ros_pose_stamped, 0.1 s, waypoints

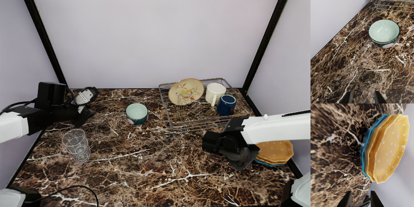R 187 -333 90, 36 -60 -71, 41 -59 70, 26. L 335 272 192, 72 -37 -58, -63 -69 -35, 31. Camera -179 20 667, 76 -1 -65, -1 -100 0
right_pose: {position: {x: 0.1871, y: -0.3328, z: 0.0901}, orientation: {x: 0.886, y: 0.267, z: 0.094, w: 0.367}}
right_gripper: {position: 0.0261}
left_pose: {position: {x: 0.3345, y: 0.2718, z: 0.1917}, orientation: {x: 0.797, y: -0.395, z: 0.457, w: 0.006}}
left_gripper: {position: 0.0315}

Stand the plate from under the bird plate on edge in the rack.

right_pose: {position: {x: 0.1906, y: -0.3406, z: 0.0952}, orientation: {x: 0.879, y: 0.263, z: 0.116, w: 0.380}}
right_gripper: {position: 0.0264}
left_pose: {position: {x: 0.3344, y: 0.2714, z: 0.1918}, orientation: {x: 0.796, y: -0.398, z: 0.455, w: 0.009}}
left_gripper: {position: 0.0321}
